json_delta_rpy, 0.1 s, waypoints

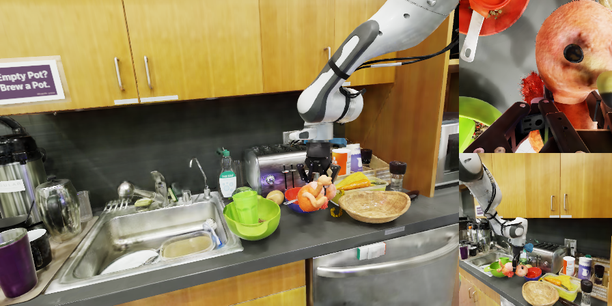R 492 57 133, -11 13 -99, -91 -41 5, 38. Camera -31 577 440, 90 -38 -21, -40 -91 -9

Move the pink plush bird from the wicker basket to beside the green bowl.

{"arm": {"position": {"x": 0.3, "y": 8.6, "z": -66.1}, "rotation": {"roll": -0.4, "pitch": -0.2, "yaw": -1.2}, "grip": 0.00}}
